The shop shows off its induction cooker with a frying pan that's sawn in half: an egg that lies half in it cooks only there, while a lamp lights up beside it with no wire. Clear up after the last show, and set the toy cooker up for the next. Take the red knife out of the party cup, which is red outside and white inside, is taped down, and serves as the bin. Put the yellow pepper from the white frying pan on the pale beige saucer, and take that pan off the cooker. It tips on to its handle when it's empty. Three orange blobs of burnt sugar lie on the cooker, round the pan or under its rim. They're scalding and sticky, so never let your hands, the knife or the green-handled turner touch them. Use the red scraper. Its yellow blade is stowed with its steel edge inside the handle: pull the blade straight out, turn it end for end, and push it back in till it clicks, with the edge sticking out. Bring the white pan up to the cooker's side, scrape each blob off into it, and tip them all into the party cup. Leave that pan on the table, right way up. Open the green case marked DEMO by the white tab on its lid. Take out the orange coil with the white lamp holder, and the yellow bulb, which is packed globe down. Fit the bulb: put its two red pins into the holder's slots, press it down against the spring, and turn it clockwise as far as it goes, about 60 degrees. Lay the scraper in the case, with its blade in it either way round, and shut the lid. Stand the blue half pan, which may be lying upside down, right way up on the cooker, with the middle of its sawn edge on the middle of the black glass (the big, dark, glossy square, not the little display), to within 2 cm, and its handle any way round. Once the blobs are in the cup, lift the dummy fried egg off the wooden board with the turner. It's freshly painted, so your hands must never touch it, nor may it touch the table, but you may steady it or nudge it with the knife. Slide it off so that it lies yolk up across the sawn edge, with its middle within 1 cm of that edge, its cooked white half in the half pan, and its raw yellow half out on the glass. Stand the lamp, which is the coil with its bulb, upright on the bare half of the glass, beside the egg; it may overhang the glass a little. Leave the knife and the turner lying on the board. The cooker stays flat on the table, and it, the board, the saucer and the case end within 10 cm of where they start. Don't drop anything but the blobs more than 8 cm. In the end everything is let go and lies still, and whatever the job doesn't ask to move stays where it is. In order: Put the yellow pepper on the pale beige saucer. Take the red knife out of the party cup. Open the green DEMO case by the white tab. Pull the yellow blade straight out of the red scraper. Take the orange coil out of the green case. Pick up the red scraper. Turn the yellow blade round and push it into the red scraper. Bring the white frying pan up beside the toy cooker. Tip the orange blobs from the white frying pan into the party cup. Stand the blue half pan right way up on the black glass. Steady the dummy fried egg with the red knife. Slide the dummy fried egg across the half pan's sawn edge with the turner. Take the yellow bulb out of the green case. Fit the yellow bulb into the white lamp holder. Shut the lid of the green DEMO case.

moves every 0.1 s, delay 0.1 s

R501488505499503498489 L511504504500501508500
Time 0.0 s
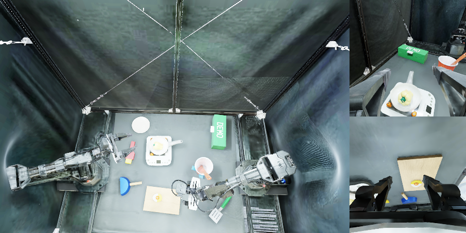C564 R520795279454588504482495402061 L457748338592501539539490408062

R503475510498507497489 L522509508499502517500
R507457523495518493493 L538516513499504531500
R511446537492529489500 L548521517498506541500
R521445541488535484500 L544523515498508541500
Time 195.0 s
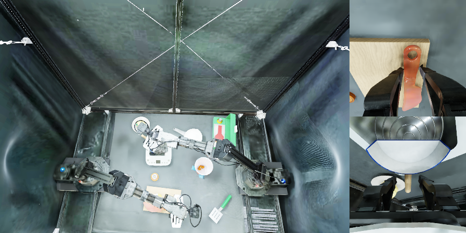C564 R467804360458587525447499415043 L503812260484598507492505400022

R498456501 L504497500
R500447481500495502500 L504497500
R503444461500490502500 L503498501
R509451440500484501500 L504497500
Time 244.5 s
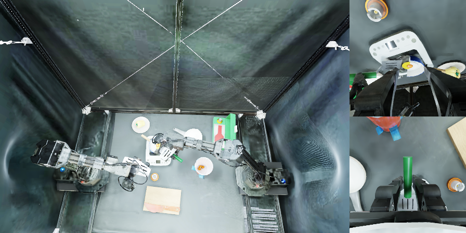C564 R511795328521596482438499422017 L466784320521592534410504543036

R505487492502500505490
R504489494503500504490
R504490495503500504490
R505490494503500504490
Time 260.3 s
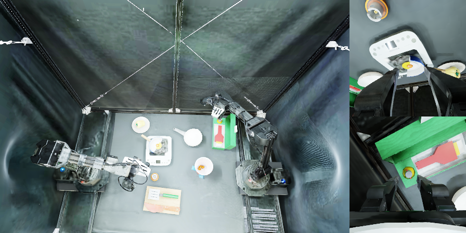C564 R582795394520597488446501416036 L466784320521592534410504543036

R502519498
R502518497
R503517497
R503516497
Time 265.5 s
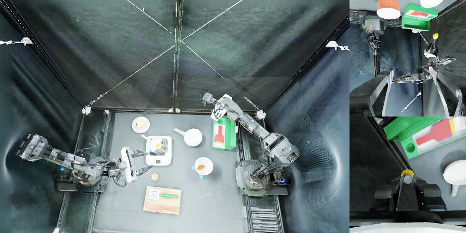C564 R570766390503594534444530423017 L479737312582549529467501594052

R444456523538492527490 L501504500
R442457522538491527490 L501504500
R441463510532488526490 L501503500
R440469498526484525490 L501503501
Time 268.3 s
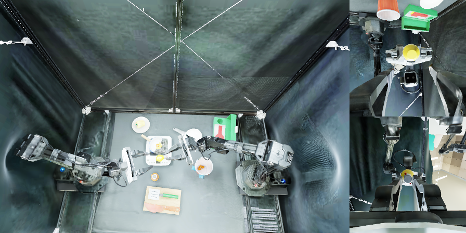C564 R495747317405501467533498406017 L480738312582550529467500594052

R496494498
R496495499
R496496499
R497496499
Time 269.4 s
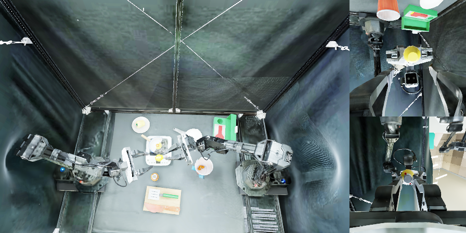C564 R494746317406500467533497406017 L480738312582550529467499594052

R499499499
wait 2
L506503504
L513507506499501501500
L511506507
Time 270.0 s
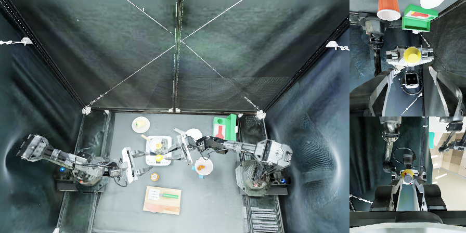C564 R494745317406499467533497406017 L481739312582550528467500595052

L511504507
L511502505
L510501504
L509499504
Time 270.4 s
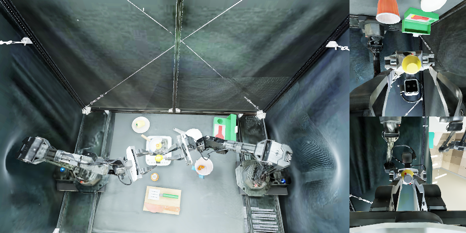C564 R494745317406499467533498406017 L484742314581552528467500595052

L509498503
L509497504
L509497504
L509497504
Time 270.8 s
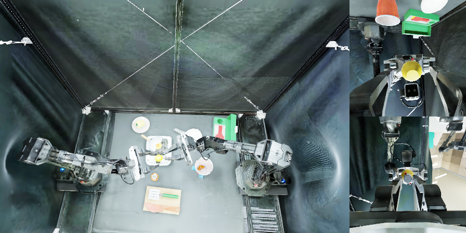C564 R494745317406499467533498406017 L486745315581552528468499595052

L509496503
L507494503
L504492502
L503491502
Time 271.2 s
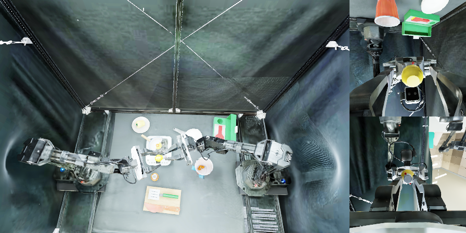C564 R494745317406499467533498406017 L488746316581552528468499595052

L503492501
L502492502
L502492502
L502492502
L502492501
L502492501
L502492501
L502492501
L502492501
L502492501
L502492501
L501493501
L501496501
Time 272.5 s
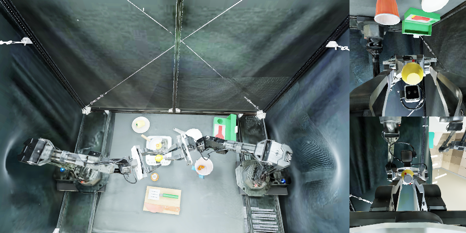C564 R494745317406499467533498406017 L489745316581551528468500595052

L500497501
L500498501
L500498501
L500498501
L500498501
L500498501
L500498501
L500498500
L500498500
L500498500
L500498500
L500498500500500500460
L500499500500500500460
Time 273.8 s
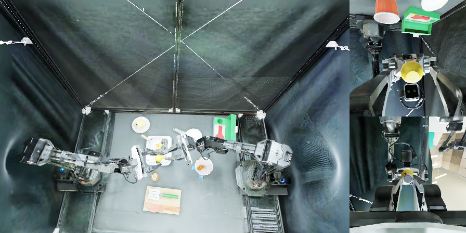C564 R494745317406499467533498406017 L489744316581551528468500595046

L500499500500500500461
L500499500500500500469
L500499500500500500469
L500499500500500500469
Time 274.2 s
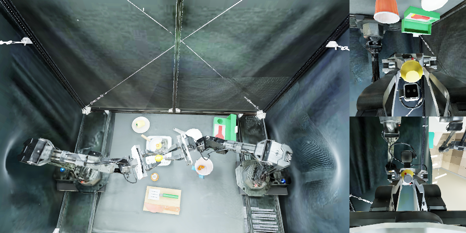C564 R494745317406499467533498406017 L489744316581551528467500595033

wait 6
R500500500500500500530 L500500500
R500500500500500500530 L500500499499500500490
R500500501500501500524
R500500501500501500506
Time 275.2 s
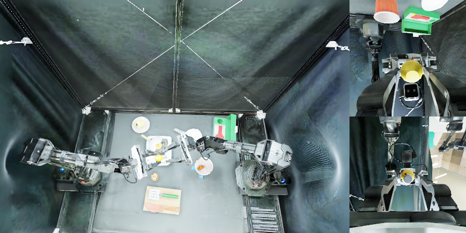C564 R494745317406499467533497406042 L489744316581551528467501594033

R511500504 L492496497
R522501507 L484491495
R532500511 L483497495495497502490
R536500517501501500500 L486506494490495503490
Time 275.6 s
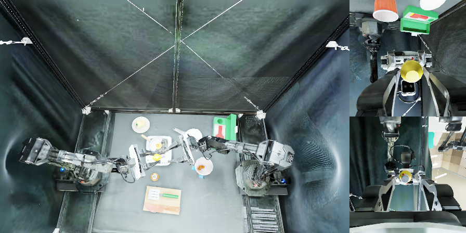C564 R497745318406499467533498406045 L486742316581551529466502594033

R529502534506510497500 L492523498479486505490
R522504548511518494500 L496533501471479506490
R521506562515525491500 L498541502467475507490
R525507570517528490500 L497543504466473508490
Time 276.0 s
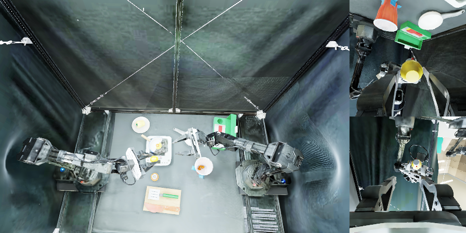C564 R506745330402505480520506402045 L483749316573563527449523583033

R534506571516529488500 L495542502466471508490
R541505568514528488500 L494541501467469508490
R549505563513527486500 L493540498468468508490
R553506560511527484500 L493539496469468508490
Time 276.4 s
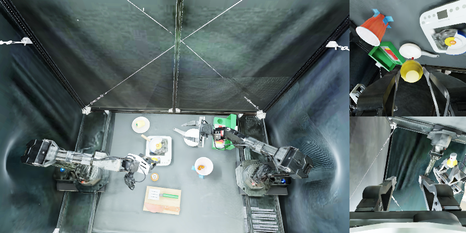C564 R517745353403518516489525404045 L481763317557579522422544545033

R556506557510527483500 L493536494470467508490
R558508556509527482500 L492535492470466509490
R557509550508525482500 L492533490471465510490
R542507535506517486500 L494521493481477507490
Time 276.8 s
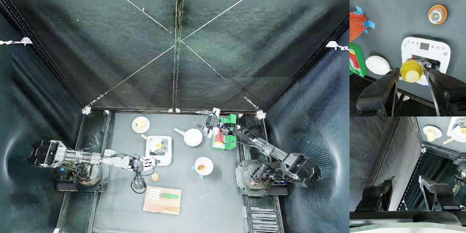C564 R535746373418532548466540415045 L479775315542590512410543493033

R534506528506513488500 L494521491482477507490
R529505525505511489500 L496513493488485504490
R530504525505511489500 L495517491484478506490
R527502523505509490500 L497511494488484505490
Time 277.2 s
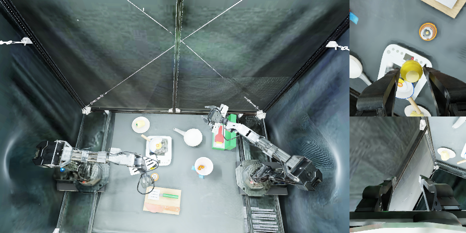C564 R547749382432540561458547422045 L477781312533594503413532463033

R523499520506509490500 L497507496493491503490
R537500531506511486500 L496511494489484505490
R530498526506508488500 L497510493490486504490
R523499520505506491500 L498507496493491503490
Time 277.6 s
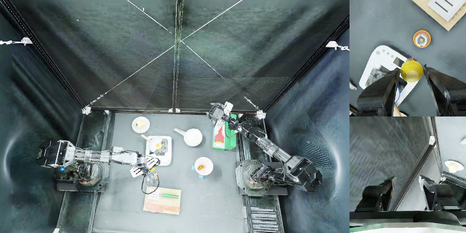C564 R557750389445545570454554429045 L476785310527596497421520442033

R510499510503502495500 L499502498497497501490
R502498505 L499501498
R500499504 L499501499
R500498504
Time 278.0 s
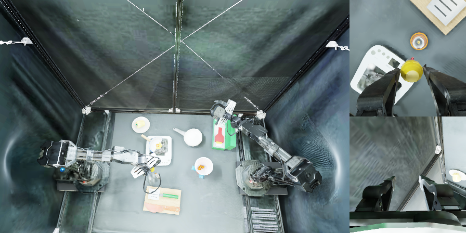C564 R560750391448546572456557431045 L476786310526596495422519441033

R500499504
R500499504
R500499504
R500499504 L499501499
R500499504
R500499503
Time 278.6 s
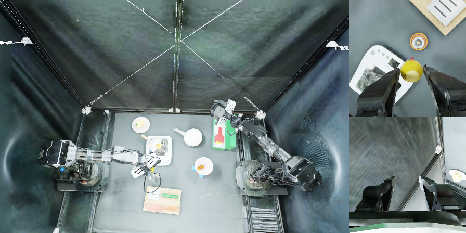C564 R560750391448546572456558431045 L476786310526596495422518440033

R501499503
hold
hold
hold
hold
hold
hold
L500500500
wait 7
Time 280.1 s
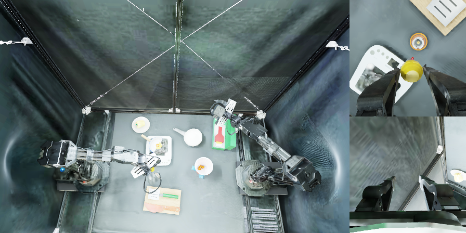C564 R560750392448546572455558432045 L476786310526596495422518440033

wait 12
L498509494492488504490
L497519489484476508490
L497527490485477509490
L498528494489483507490
L499519497495492503490
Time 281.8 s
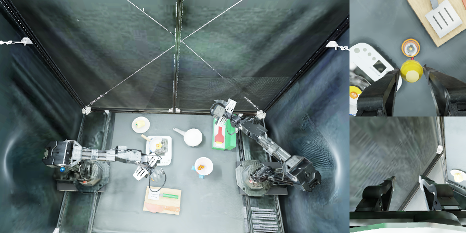C564 R560750392448546572455558432045 L476792306521597486439502421033

L497511499498496502490
L497506500
L496505500
L496505500
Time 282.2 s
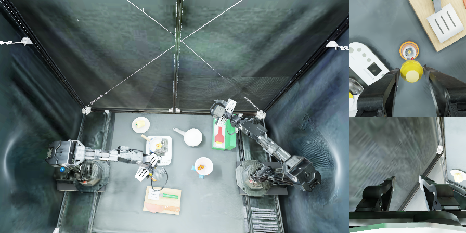C564 R560750392448546572455558432045 L476794306521597485441500419033

L497504500
L497504500
L497504500
L497503500
L496503500
L498502500
L498501500
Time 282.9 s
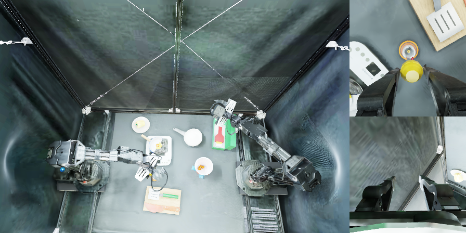C564 R560750392448546572455558432045 L475795306520597485441499419033

L498501500
L498501500
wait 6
R524506507497504493500
R523506507497504493500
R518502506498503496500
R504497501
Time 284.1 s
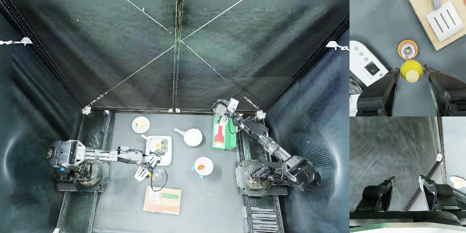C564 R565752394453551572457558431045 L475795306520597485441499419033

R500496500
R501496500
R501496500
R501496500
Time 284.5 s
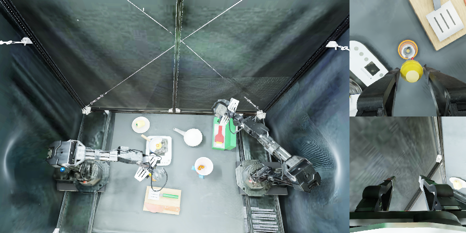C564 R566752394454551572457558431045 L475795306520597485441499419033

R501496500
R501496500
R501496500
R501496500
R501496500
R501496500
R501497501
R501498501
hold
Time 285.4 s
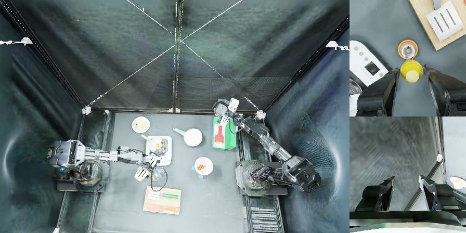C564 R566752394453551572457558431045 L475795306520597485441499419033

hold
hold
hold
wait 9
R500502499498502502462 L504502498499496500490
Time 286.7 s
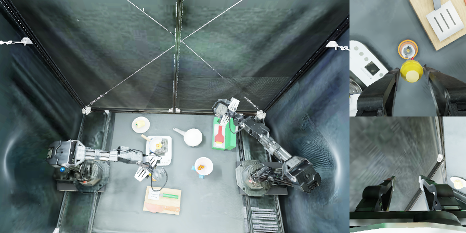C564 R566751394453551573457558431045 L475795306520597485441499419032

R501503498495503503462 L507505496499491501490
R520505497490502495475 L510508495499489501490
R539505496485501486495 L512509493499490500490
R558511493478500481500 L511507494500495499490
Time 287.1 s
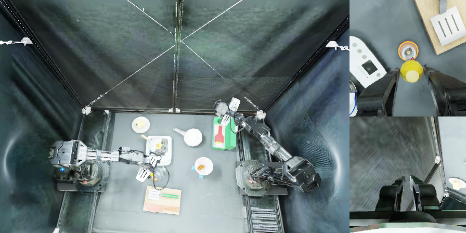C564 R569752393457557569458555428007 L476797306520597485451497413032

R565516488474499479500 L509506496
R563525477471496484500 L506503497
R557533469468493488500 L505501498
R547542462468491495500 L504500498
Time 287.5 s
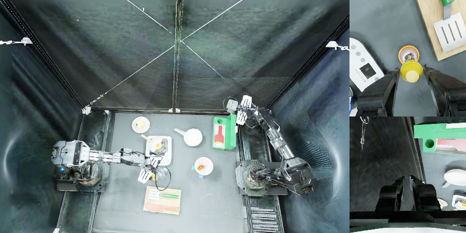C564 R591758388471583547472540413007 L477799305521597486454497411032

R539548459469490500500 L504500498
R527552460474491504500 L504500498
R518555461478492507500 L504500498
R509547472485495506500 L504500498
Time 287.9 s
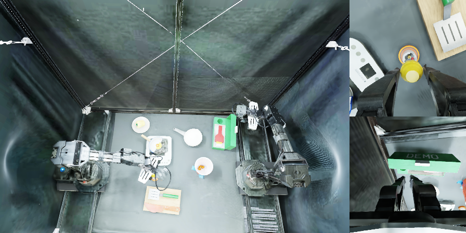C564 R605773377469594516484511402007 L477799305521597486454497411032

R503540481490498505500 L504500498
R499525488494500502500 L504500498
R498515491496500501500 L504500498
R498508492496499501500 L504499498
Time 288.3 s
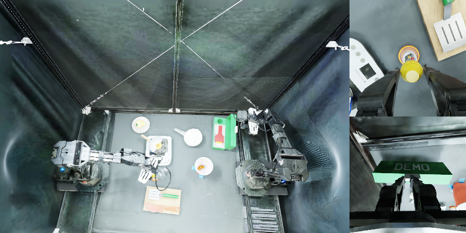C564 R607783372465593507486502401007 L478799305521597486454497411032

R498507493496499501500 L503499499
R498507493497499501500 L502499499
R498506494497500501500
R499506493497500501500
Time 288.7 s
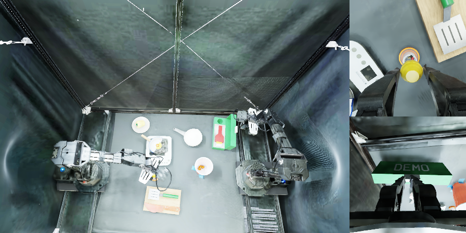C564 R607783372465593506487502401007 L478799304521597486454497411032

R499506493497500501500
R499506493497500501500
R499505493497499500500
R499506493497499500500
R499506493497499500500
R498506493497500501500
R498514493497500501500 L500502500
R498523493497499502500 L499504500
R489520493496499501500 L499506500
R479512494496500499500 L498509500
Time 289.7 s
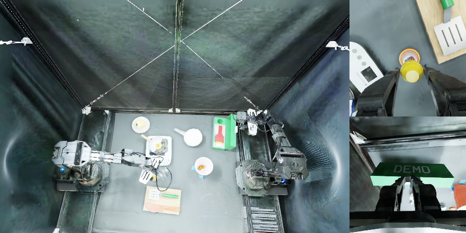C564 R606786372464593507486502401007 L479800304522597486454498411032

R468503495496499497500 L497511500
R463498496496498495500 L495512500
R460498498497498493500 L494513500
R460500499498498492500 L492515500
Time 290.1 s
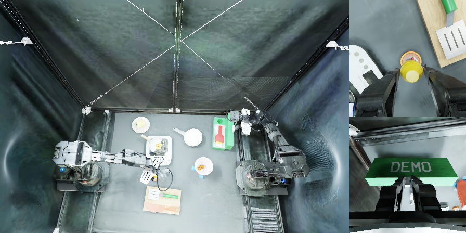C564 R597787373468595505484500401007 L481800304524596486454499411032

R460507499498497492500 L491514500500500503490
R462512500498497491500 L490514500500500504490
R466518499497498491500 L489515500500501505490
R471520499498498492500 L488514500500501505490
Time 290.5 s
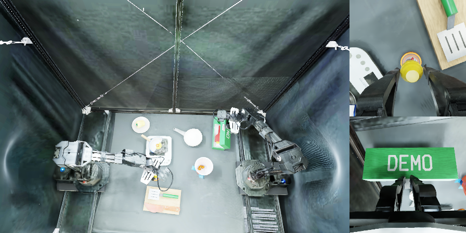C564 R584788374477597503485500401007 L482800304526596486454499411032

R479518498498498494500 L488514500500501505490
R485517498499498495500 L488514500500501505490
R490516498499499495500 L488514500500500505490
R491514497499499495500 L488514500500500505490
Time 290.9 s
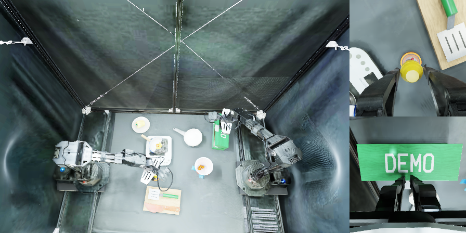C564 R577794375483599502485500401007 L482800304526596486454500411032

R494511497498498497500 L488514500500501505490
R495509497499498498500 L488514500500501505490
R496509497499499498500 L488514500500500505490
R497509496 L488514500500500505490
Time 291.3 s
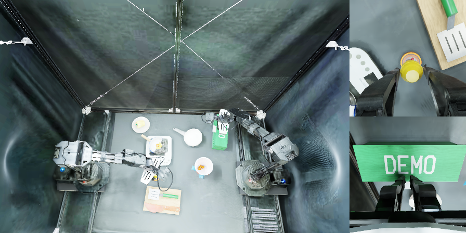C564 R575797375486599502485500401007 L482800304526596486454500411032

R497510495499499497500 L488514500500501505490
R497510496499499497500 L488514500500501505490
R497510495499498498500 L488514500500500505490
R498507496 L488514500500500505490
